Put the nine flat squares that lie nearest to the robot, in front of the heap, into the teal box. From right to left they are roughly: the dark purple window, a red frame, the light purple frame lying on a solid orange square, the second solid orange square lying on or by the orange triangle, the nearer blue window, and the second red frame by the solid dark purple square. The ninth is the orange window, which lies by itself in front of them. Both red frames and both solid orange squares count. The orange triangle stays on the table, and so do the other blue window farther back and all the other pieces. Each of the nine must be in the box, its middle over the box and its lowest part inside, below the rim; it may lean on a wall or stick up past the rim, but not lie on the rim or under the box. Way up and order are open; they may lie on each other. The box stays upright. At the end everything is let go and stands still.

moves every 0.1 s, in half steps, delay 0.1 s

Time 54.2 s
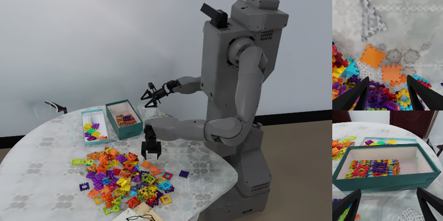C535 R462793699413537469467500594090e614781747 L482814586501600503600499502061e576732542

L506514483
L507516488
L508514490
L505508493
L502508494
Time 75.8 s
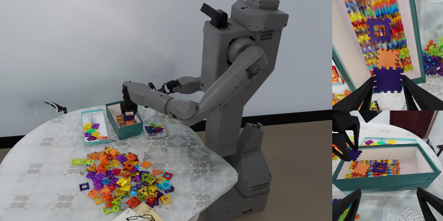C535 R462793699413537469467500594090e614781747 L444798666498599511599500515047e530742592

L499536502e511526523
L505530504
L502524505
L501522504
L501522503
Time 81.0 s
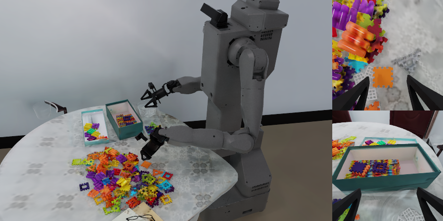C535 R462793699413537469467500594090e614781747 L471814593460589522549501587061e600783592

L506520502
L507520492
L504510495e498510529
L501508498e495512537
L497512508
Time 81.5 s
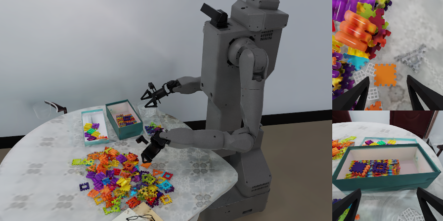C535 R462793699413537469467500594090e614781747 L472817592460589523550500587061e600784596

L499518515
L502518505
L502510501e497508526
Le495506524
L498500506
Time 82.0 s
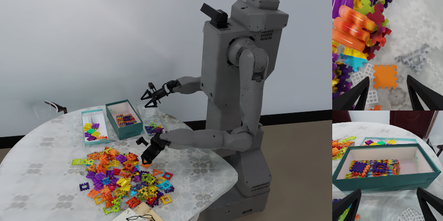C535 R462793699413537469467500594090e614781747 L472819592460589523549500587061e599786601

L499500508
hold
hold
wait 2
L499510496
L500518489
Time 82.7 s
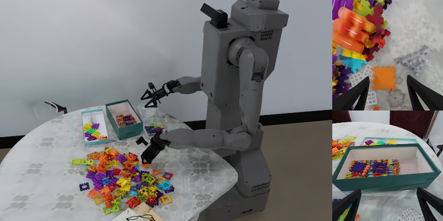C535 R462793699413537469467500594090e614781747 L472820593460588524550499586061e599786603

L501526492
L499528496e493508536
L499522504e491510541
L499516515
L498506516502504501475
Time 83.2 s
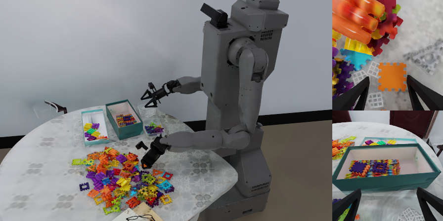C535 R462793699413537469467500594090e614781747 L472825590460589523549500587061e598787607

L499502502500502500475
L501500498500500500488e497502508
L501500498500500500490e498502510
L501500498500498500490
L501500504500500500490
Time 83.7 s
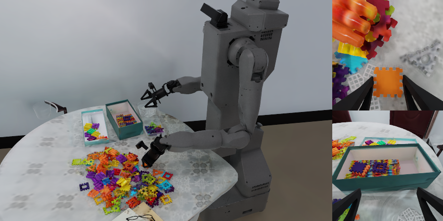C535 R462793699413537469467500594090e614781747 L472825591460589524551500586047e597787608

L499496502
L500488500
L501478498
L499468497e491502518
L499464496e487502523
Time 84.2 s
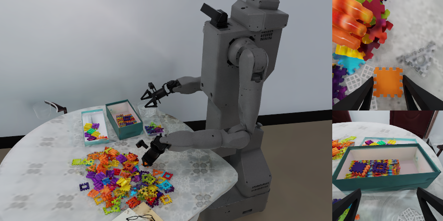C535 R462793699413537469467500594090e614781747 L473824592461589525551499586047e597787609

L494462500
L495474507
L497490501
L499496497
L499498496
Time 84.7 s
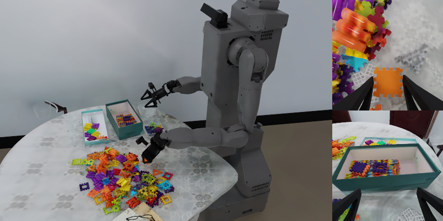C535 R462793699413537469467500594090e614781747 L472819592461589524551499586047e595788611

L499496496
L499498497
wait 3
L497486508
L494474515
L484464532500508500490
L477460551500514500490e469498521
L474462554497516501490e463498525
L470464564499516502490
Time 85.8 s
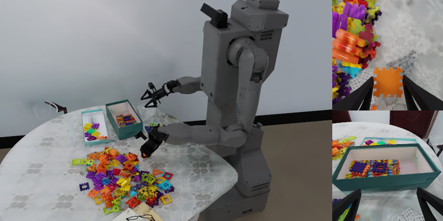C535 R462793699413537469467500594090e614781747 L469812600463589525556500583047e592787611

L472468571500520500490
L472470558496518499490
L472468554496518499490
L472468554498520499490e459490506
L474470554498520499490e459490508
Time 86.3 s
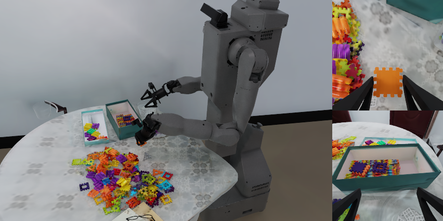C535 R462793699413537469467500594090e614781747 L464805616469590530569500572047e584786612

L473474562498520499490
L473474567498522499490
L472472560498522499490
L470474557496522499490
L470476559496520499490
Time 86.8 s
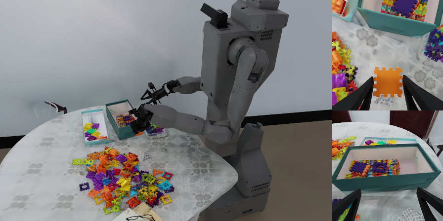C535 R462793699413537469467500594090e614781747 L457798632477591533582500557047e573782613

L470480564498520499490e453478494
L471484566498520499490e453478494
L473490562499520497490
L470494557498518499490
L470496564498516499490
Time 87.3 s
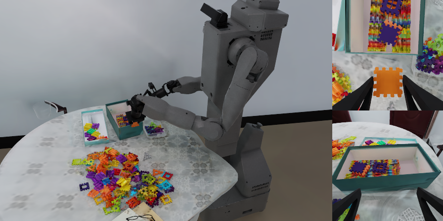C535 R462793699413537469467500594090e614781747 L451795647484592534591500542047e562777614

L473498573499516497490e454474504
L473500573501512498490e456476503
L470500559
L476500525
L491522524
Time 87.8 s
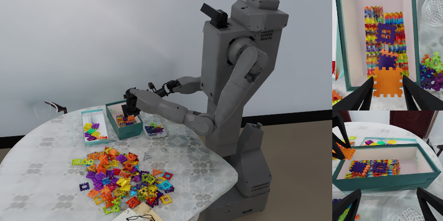C535 R462793699413537469467500594090e614781747 L445795663487593535594500534047e554773618

L494538521e496498499
L496546522e496498494
L502526513
L498518495
L496518494
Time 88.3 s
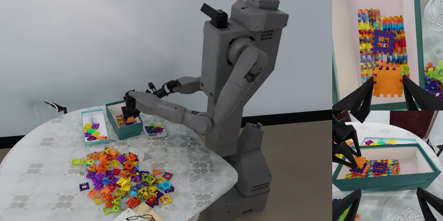C535 R462793699413537469467500594090e614781747 L444802668487593535594500534047e553773619

L500522500
L502524501e502500490
L504522501e500498487
L503520499
L499518496
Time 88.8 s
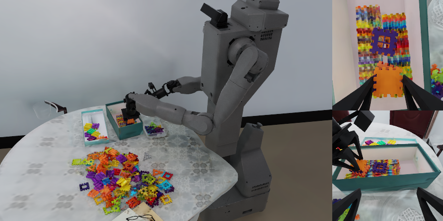C535 R462793699413537469467500594090e614781747 L444807668488593535594500534047e553773618

L499516496
L503510499500502500514
L502506501501502498512
L502504501501500498508
L502504501
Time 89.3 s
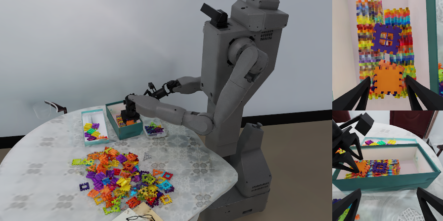C535 R462793699413537469467500594090e614781747 L443809667487593535594500534057e553773618

hold
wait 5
L500488500
L500476500
L501454496
L499432491
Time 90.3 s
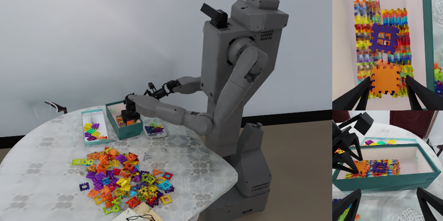C535 R462793699413537469467500594090e614781747 L445806668489593536594498534057e553773616

L506436472
L517450455
L528478440e526502435
L537500435497496501500e537508433
L537506428499490502500
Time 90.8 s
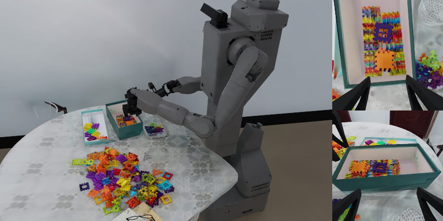C535 R462793699413537469467500594090e614781747 L449794658487592536594499534057e556772607

L539506433499488502500
L541508440502488501500
L540504442502486501500
L541506440502486501500
L541510440499486502500e556510459
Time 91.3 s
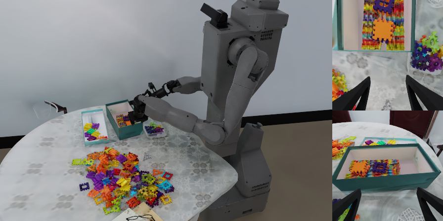C535 R462793699413537469467500594090e614781747 L458795643482592535589500545057e568775597

L539514440499484502500e558510464
L540514438500484500500
L541518440502484501500
L541518445502484501500
L543520446502484501500
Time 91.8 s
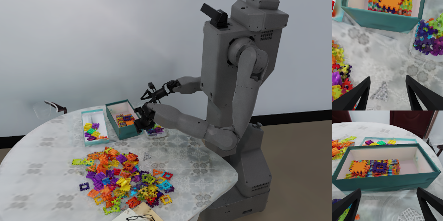C535 R462793699413537469467500594090e614781747 L466798629476591533583501556057e581778590

L541520445502484501500
L541520445502484501500
L543520447502484501500
L542518449502484501500e558518521
L542518449502484501500e555520529
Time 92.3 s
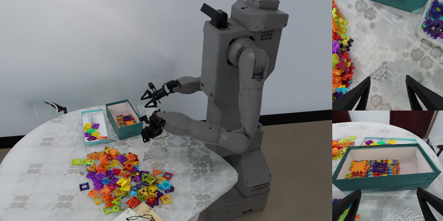C535 R462793699413537469467500594090e614781747 L476802613470590531572501569057e597781589

L539520451502484501500
L541520458502486501500
L541518453502486501500
L538516448502484501500e543514533
L540518444500484500500e539514540
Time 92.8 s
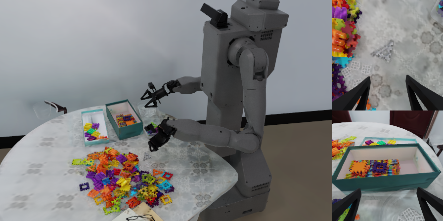C535 R462793699413537469467500594090e614781747 L484806600465590528563500578057e608784593

L538518454502486501500
L538520465504488501500
L538518454502486501500
L537516445501486503500e527508536
L538516450501488503500e522510540
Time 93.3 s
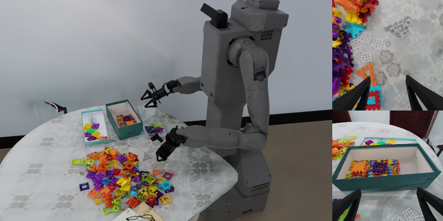C535 R462793699413537469467500594090e614781747 L494810583460589523550501586057e617786600

L521512478502494501500
L519514490503498499500
L518512475502494501500e504506525
L521512465499492502500e504506529
L515514482
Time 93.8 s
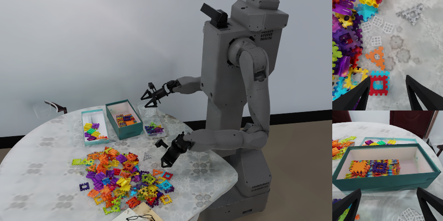C535 R462793699413537469467500594090e614781747 L500812574457588519543502590057e620787605

L509518499
L507516494
L508516490e493504519
L506512489e492506521
L503508497
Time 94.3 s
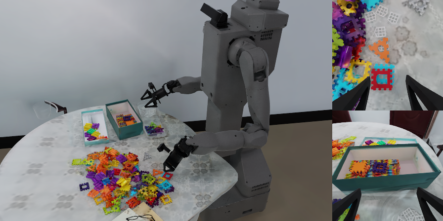C535 R462793699413537469467500594090e614781747 L502815572457588520544501590057e620788608

L501510503
L502512501
L502518501
L500516500e491504518
L500510500e492504516
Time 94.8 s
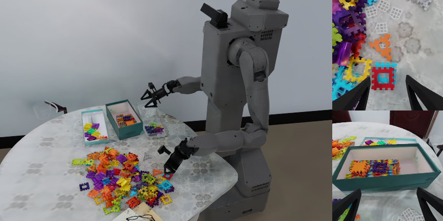C535 R462793699413537469467500594090e614781747 L502818572457588520544501590057e620788610

L499502504
hold
hold
hold
L501498496496510499500
L501498496491520497500
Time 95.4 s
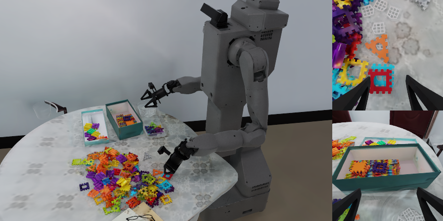C535 R462793699413537469467500594090e614781747 L502819574458588522545500589057e619789612

L499496491487526495500
L498496493487528495500
L499496491487530495500
L499498491487530495500e509478429
L499498491484532496500e510474421
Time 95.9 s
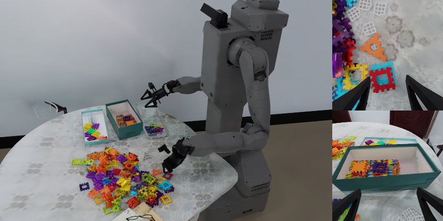C535 R462793699413537469467500594090e614781747 L502819574468592522568506573057e620785599

L500494487484534496500
L500494487485534494500
L498494489485534494500
L496494492482534496500e497466427
L498496493482534496500e498460423
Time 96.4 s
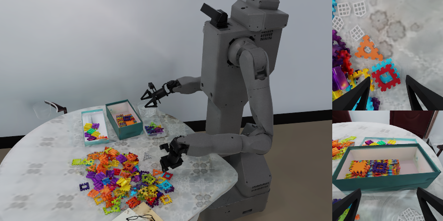C535 R462793699413537469467500594090e614781747 L502819573478596518587511548057e620779584

L503494486482538496500
L498490482482538496500
L495490485482536496500
L496494494484536496500e485462441
L498496495485534494500e488458440
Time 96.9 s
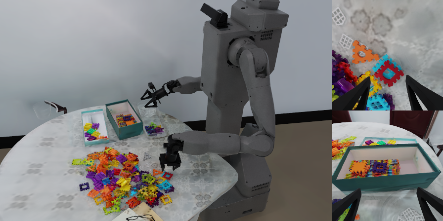C535 R462793699413537469467500594090e614781747 L502818572486598511598512517057e618772572

L502492484483534494500
L495488479482532498500
L491490488484534498500
L496496499487534495500e485466460
L500496500487530495500e485464458
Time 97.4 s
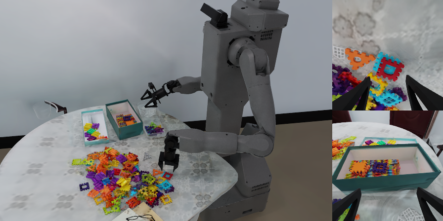C535 R462793699413537469467500594090e614781747 L503818571493600501599507485057e615765562

L496488488486528497500
L491484484487528500500
L492488493488526498500
L497494501491526497500e488474474
L500496494494516498500e493472472
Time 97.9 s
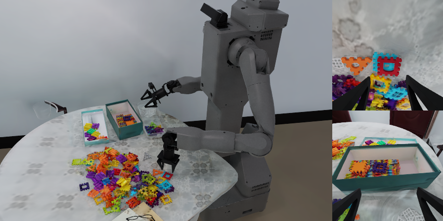C535 R462793699413537469467500594090e614781747 L503818571497600491591499458057e612759555

L497490480
L496488471
L497500486
L499512497
L501518503e497490490
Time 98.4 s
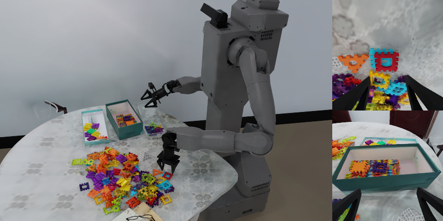C535 R462793699413537469467500594090e614781747 L503817567496599490590499456057e611756552

L501516503e498488489
L499504497
L495494492
L495494496
hold
